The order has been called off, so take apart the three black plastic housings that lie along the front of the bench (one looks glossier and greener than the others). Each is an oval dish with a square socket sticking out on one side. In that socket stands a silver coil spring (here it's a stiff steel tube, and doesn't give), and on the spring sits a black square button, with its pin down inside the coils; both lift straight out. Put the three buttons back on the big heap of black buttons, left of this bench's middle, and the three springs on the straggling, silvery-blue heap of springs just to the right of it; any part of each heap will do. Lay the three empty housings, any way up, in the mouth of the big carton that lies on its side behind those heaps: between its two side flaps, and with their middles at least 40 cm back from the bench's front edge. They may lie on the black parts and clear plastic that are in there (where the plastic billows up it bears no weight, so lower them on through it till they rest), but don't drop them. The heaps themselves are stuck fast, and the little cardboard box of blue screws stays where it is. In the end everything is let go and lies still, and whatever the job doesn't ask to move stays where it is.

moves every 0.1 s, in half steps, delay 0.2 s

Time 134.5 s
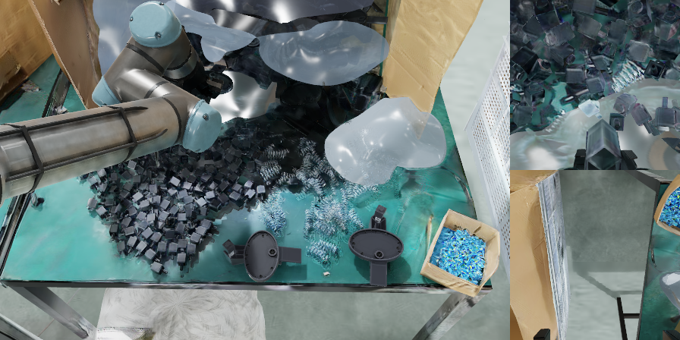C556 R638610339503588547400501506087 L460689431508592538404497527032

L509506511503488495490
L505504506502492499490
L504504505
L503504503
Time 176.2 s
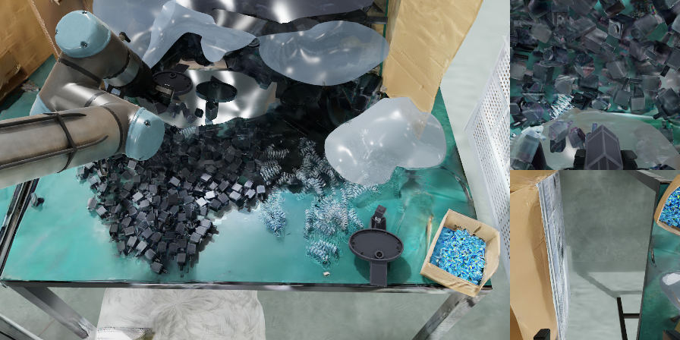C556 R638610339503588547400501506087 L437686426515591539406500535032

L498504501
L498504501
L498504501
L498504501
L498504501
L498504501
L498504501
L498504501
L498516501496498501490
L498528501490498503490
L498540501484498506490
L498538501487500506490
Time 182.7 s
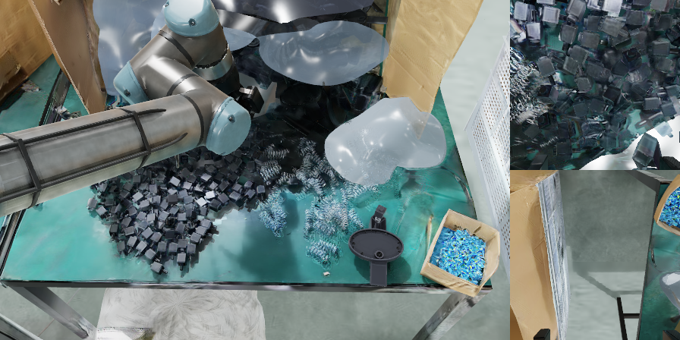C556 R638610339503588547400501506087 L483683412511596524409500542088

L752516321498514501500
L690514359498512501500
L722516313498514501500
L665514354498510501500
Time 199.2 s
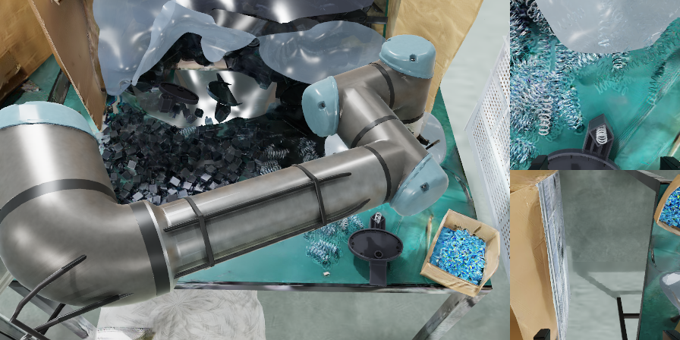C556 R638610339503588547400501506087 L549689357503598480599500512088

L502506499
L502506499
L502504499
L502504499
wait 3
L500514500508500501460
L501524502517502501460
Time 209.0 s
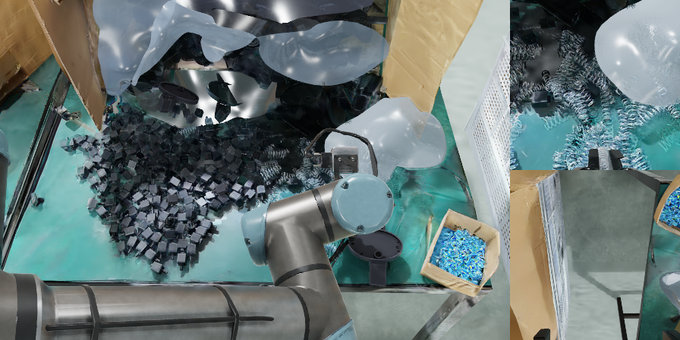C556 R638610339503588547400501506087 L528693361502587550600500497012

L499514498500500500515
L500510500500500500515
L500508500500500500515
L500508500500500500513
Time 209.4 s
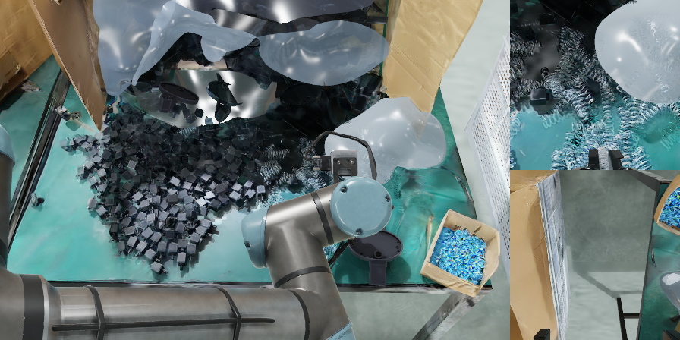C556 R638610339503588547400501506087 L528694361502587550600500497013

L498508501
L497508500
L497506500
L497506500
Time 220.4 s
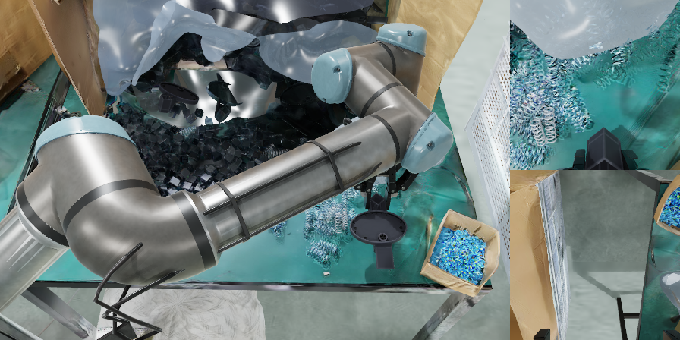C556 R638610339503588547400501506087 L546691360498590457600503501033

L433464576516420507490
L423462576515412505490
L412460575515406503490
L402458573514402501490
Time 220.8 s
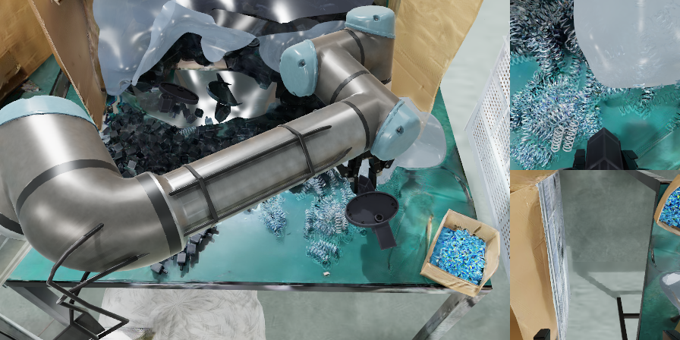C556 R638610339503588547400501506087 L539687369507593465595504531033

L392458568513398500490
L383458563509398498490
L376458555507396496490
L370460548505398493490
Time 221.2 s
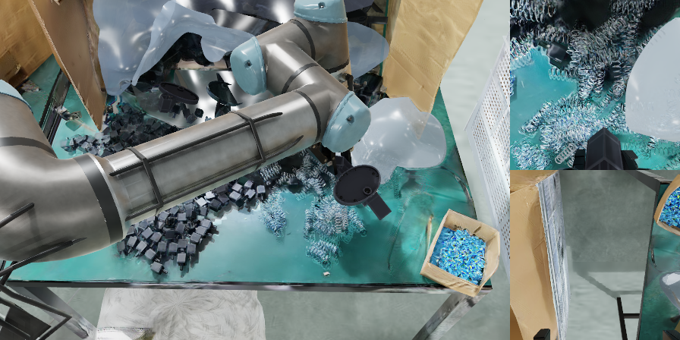C556 R638610339503588547400501506087 L529683377518595474578502563033

L368462539502398490490
L367464532501402489490
L369466522500406487490
L374470516498412486490
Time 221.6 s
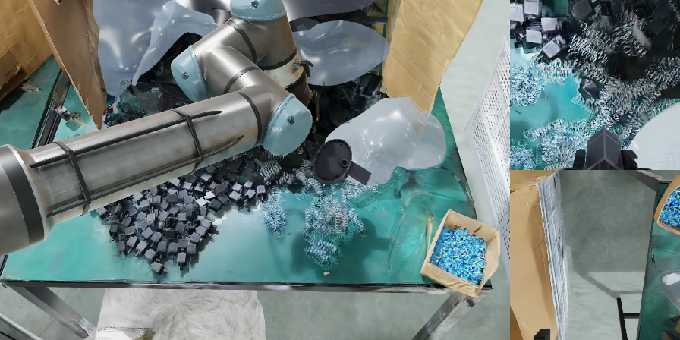C556 R638610339503588547400501506087 L512677383530595489540499592032

L380474510497418484490
L389476505497426484490
L401480501497436484490
L415484499497446487490
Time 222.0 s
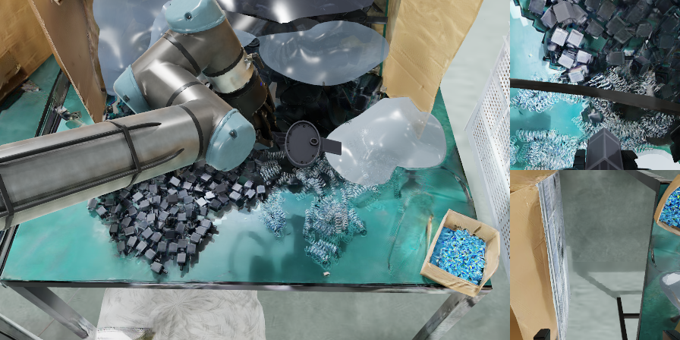C556 R638610339503588547400501506087 L499674385537593499508498600032

L432488497497456490490
L451492498498468491490
L467496499498480494490
L482498500500488497490
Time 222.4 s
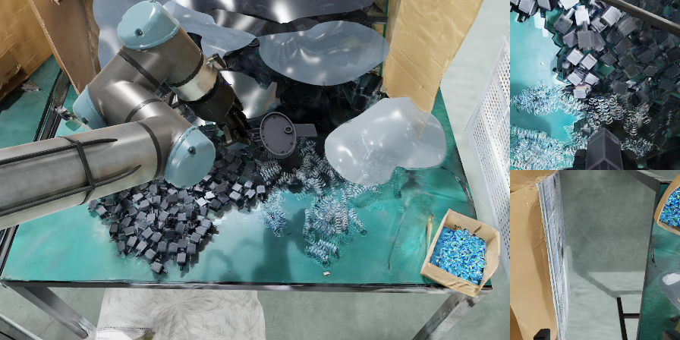C556 R638610339503588547400501506087 L488672385541591507484499599032

L491500502
hold
hold
L501502504498498501490
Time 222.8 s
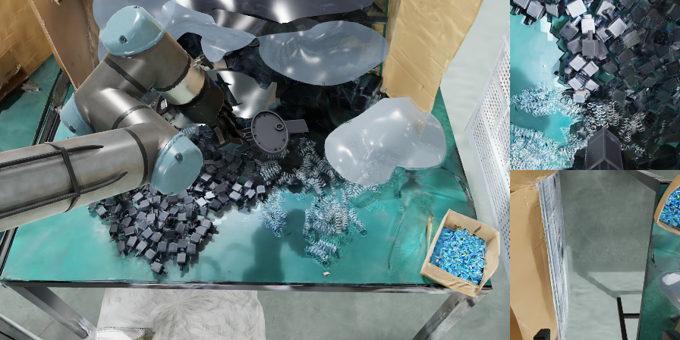C556 R638610339503588547400501506087 L485671385543590510478500597032

L499504511497490503490
L500508524495480504490
L498512541495468507490
L497518558492454509490
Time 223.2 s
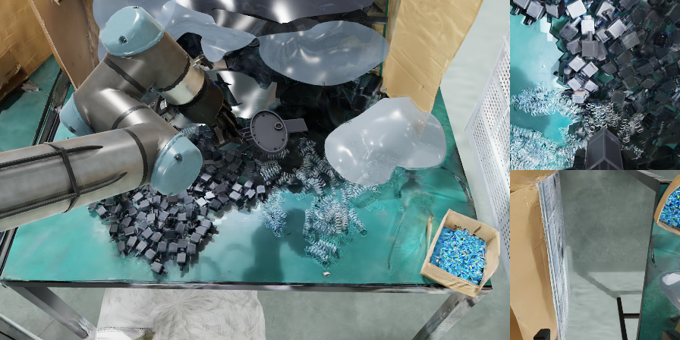C556 R638610339503588547400501506087 L485671385542590510476500597032

L496522572492442509490
L493524585492430509490
L491526594493420511490
L489528601495412510490
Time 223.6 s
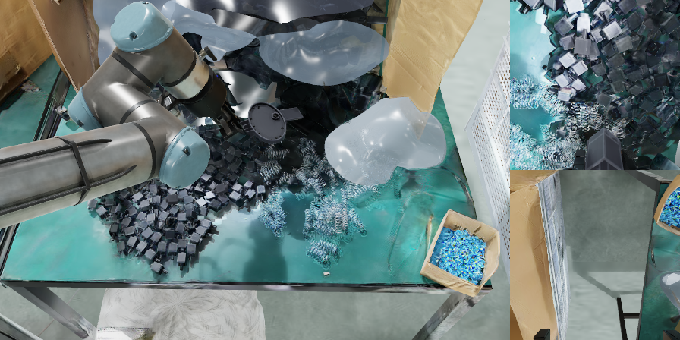C556 R638610339503588547400501506087 L484672391537592515460501592032

L487526605497408508490
L486524607500404506490
L486522607501404504490
L486520604504406502490
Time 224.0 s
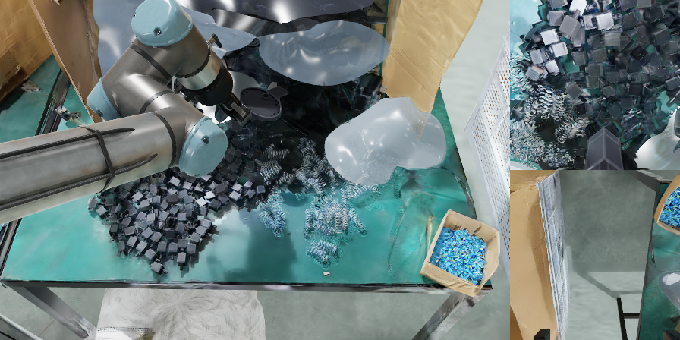C556 R638610339503588547400501506087 L482675405525593526427501568032

L485518600507410499490
L486516591509416498490
L485512581510426497490
L487510569510436497490
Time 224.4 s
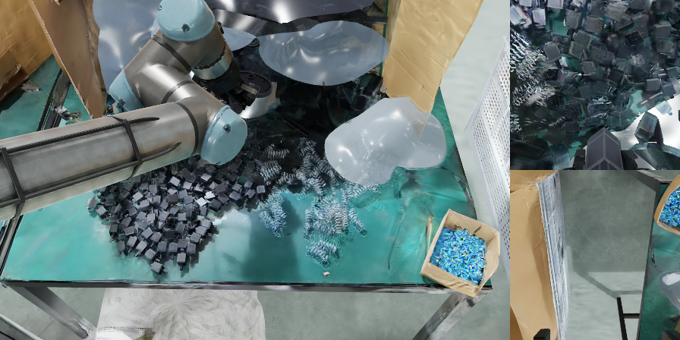C556 R638610339503588547400501506087 L481677415514593534408500539032

L490508556509448498490
L493508541507462499490
L496506527504476499490
L500506516503486500490
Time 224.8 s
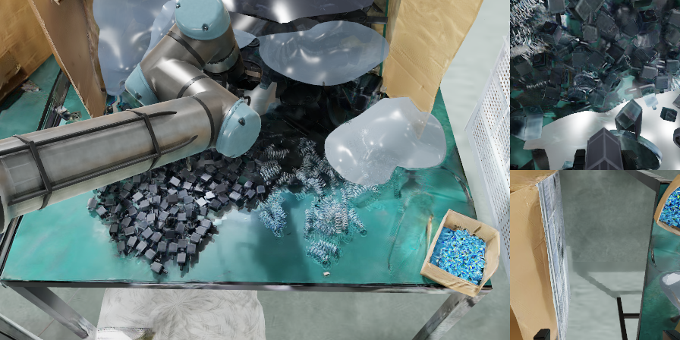C556 R638610339503588547400501506087 L479678424505591540401500512032

L501506507500492500490
L503506503
L501506502
L503506500
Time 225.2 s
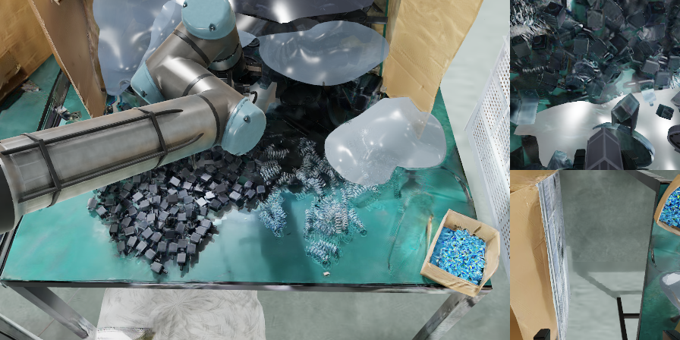C556 R638610339503588547400501506087 L478678427502591542400500504032

L503506500
L503506500
L503504500
hold
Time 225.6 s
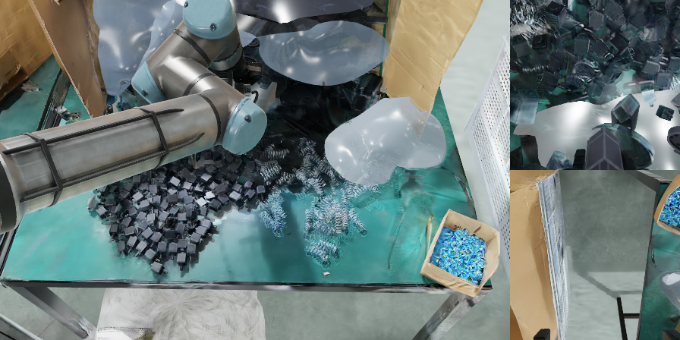C556 R638610339503588547400501506087 L478678427502591542400500503032

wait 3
L498512501496502501490
L497524500493502501490
L499536498487500500490
L497540500484500500490
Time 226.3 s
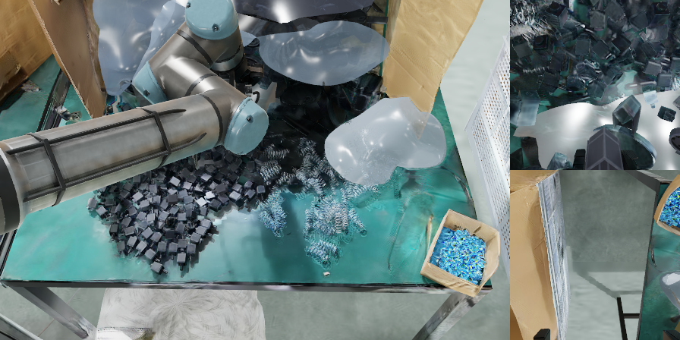C556 R638610339503588547400501506087 L479679427501591541400500504032

L499544498484500500490
L499546498482500500490
L499548498482500500490
L497548500482500500490
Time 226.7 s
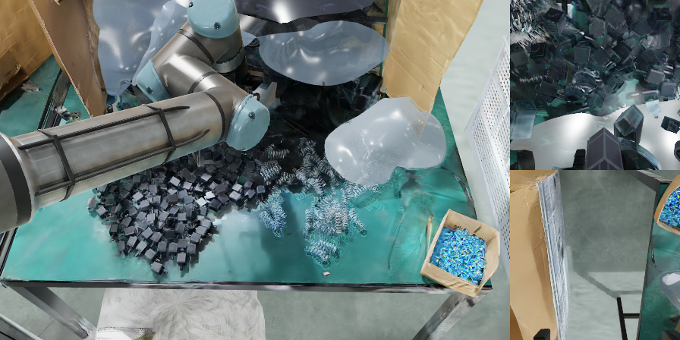C556 R638610339503588547400501506087 L479683426501593536400500504032

L497550500483500501490
L497548500483500501490
L497546500483500501490
L497544500484500500490
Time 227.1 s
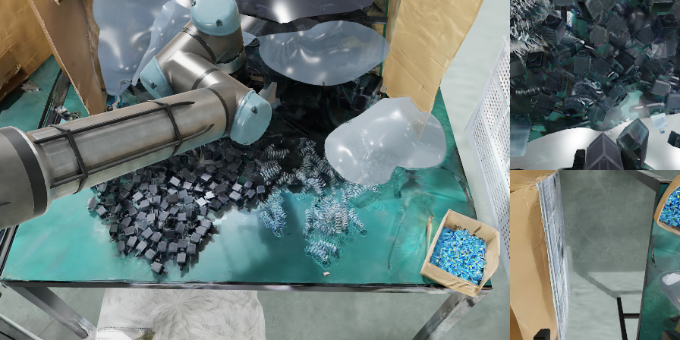C556 R638610339503588547400501506087 L479689426501596529400500504032

L496538498486500502490
L496532498490500501490
L497526500493500501490
L497520500
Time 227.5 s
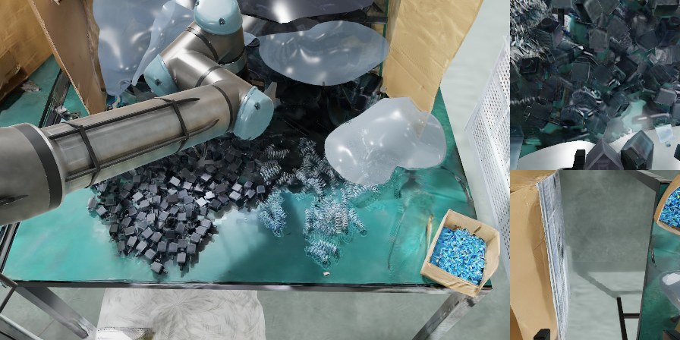C556 R638610339503588547400501506087 L479694426501597523400500504032

L497516500
L497512500499498498515
L497508500499498498515
L497506500500498500515
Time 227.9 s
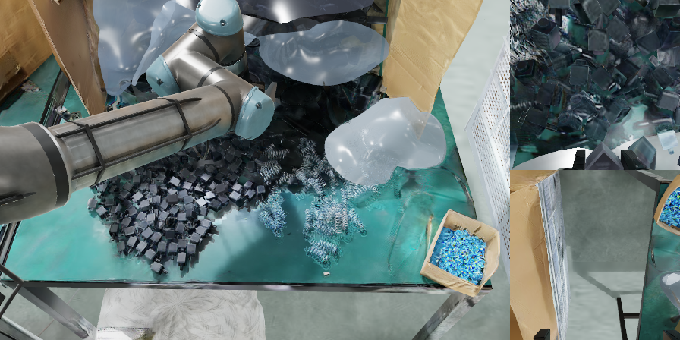C556 R638610339503588547400501506087 L479697426500598521400500504032

L497504500500500500515
L497504500500500500515
hold
hold
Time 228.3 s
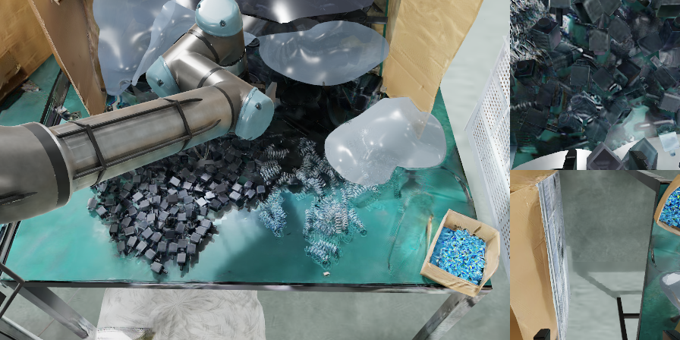C556 R638610339503588547400501506087 L479697426501598521400500504047

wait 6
L500488500
L500476500
L500464500
L501460502
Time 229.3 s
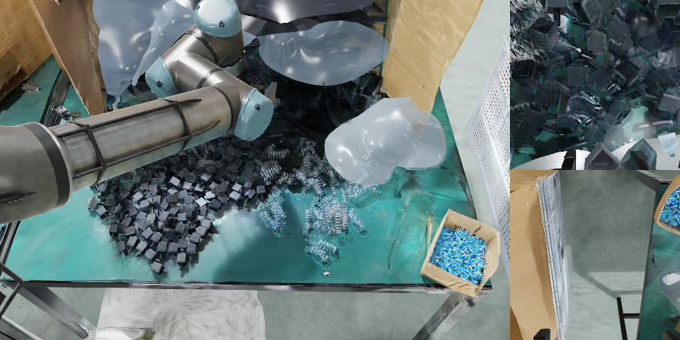C556 R638610339503588547400501506087 L478698426501598520400500504047

L504452502500500500540
L503452500500500500540
L503460500500500500540
L503470500502500499540
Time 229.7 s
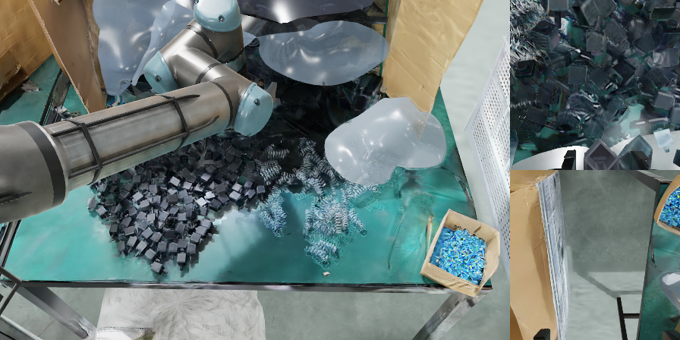C556 R638610339503588547400501506087 L478694426500598520400500504047

L503478500502500499533
L504484502502500499518
L504488502
L501490502
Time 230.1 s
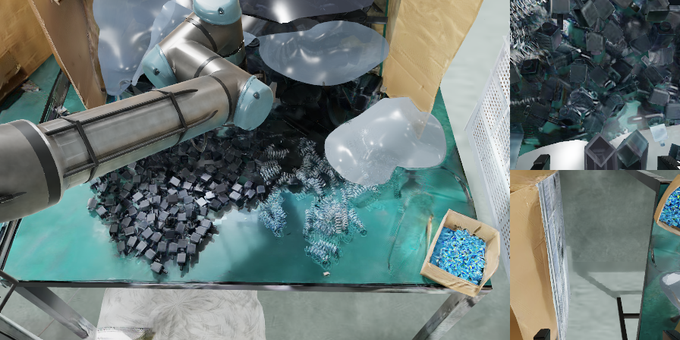C556 R638610339503588547400501506087 L478691426500598520400499504086

L501490502
L503490500
L503490500
L503490500
L503490500
L503490500
L501490502
L501492502
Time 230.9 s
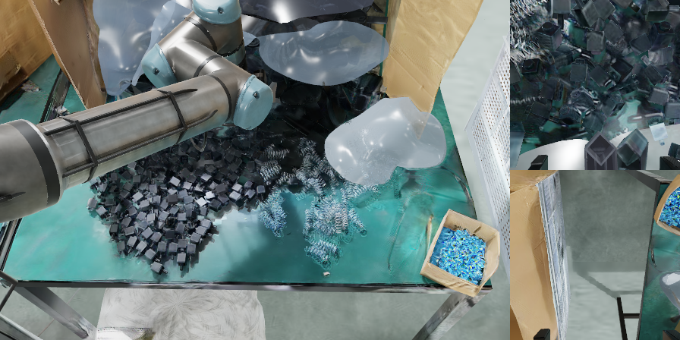C556 R638610339503588547400501506087 L478691426500598520400500504088

L501494502
hold
hold
hold
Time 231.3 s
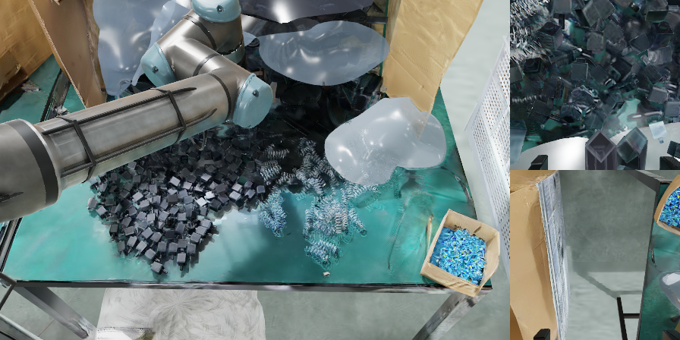C556 R638610339503588547400501506087 L478690426501598520400500504088

L508486488503500500500
L521448453507500502500
L538396402515500505500
L546342345524500506500
L543300292534500505500
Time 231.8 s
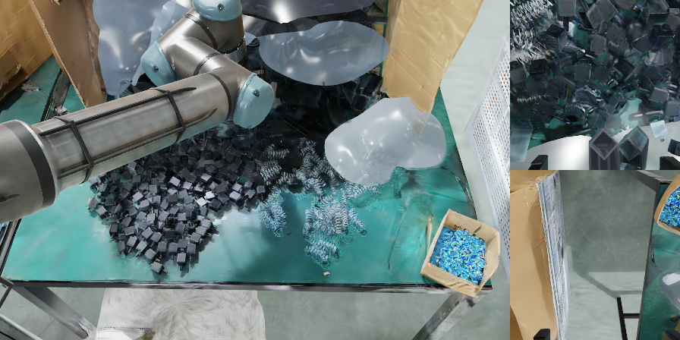C556 R638610339503588547400501506087 L480687424501598522400500504088

L531336327527500504500
L515328305533500501500
L496332298534500497500
L490372340527500498500
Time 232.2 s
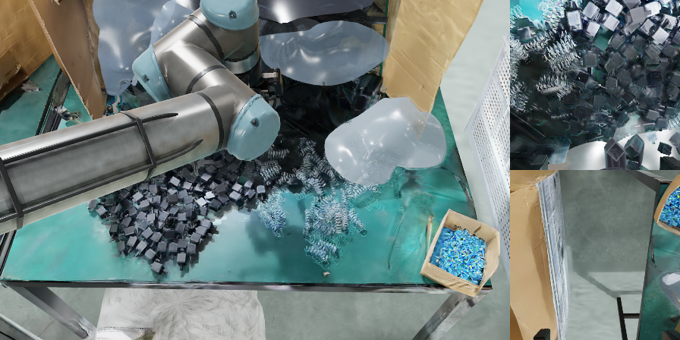C556 R638610339503588547400501506087 L485666404498595533400497504088

L477376338527500495500
L470396357526500494500
L471418383522500495500
L475446419515500495500
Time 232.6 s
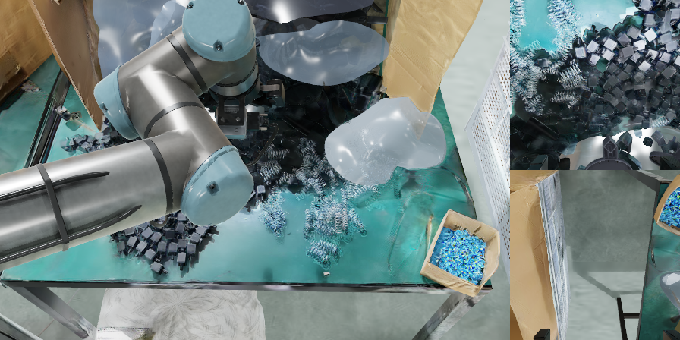C556 R638610339503588547400501506087 L485647381500589545400498503088

L484470451509500498500
L489488475
L494496487
L495500494
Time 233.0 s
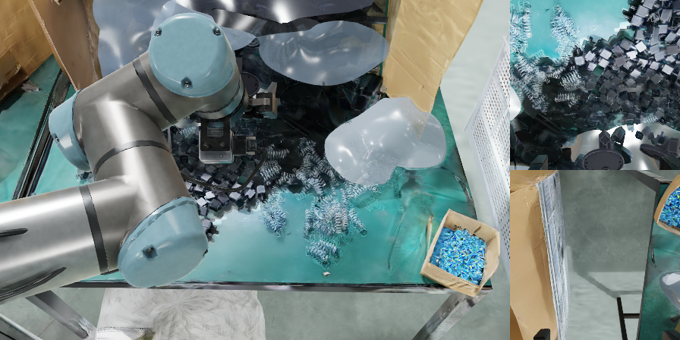C556 R638610339503588547400501506087 L482640372502586551400500503088

L497502497
L499504498
L499504498
L499506498
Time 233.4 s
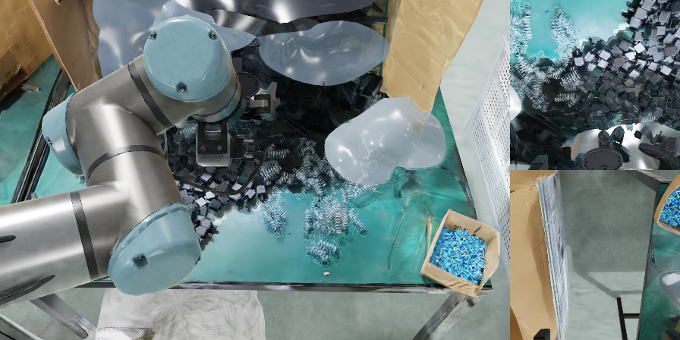C556 R638610339503588547400501506087 L481639371502586551400500503088

L497506500
L497506500
L497504500
L498504501
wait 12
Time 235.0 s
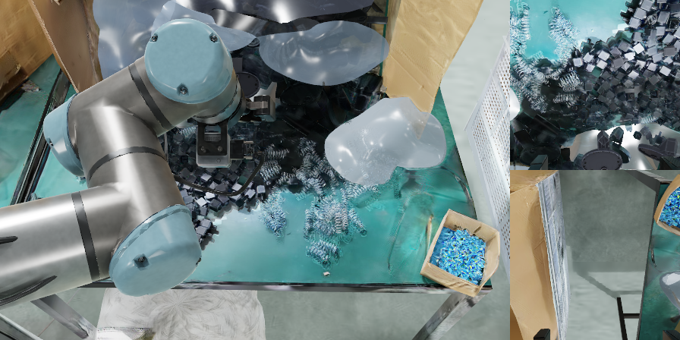C556 R638610339503588547400501506087 L481640371501586551400500503088

done
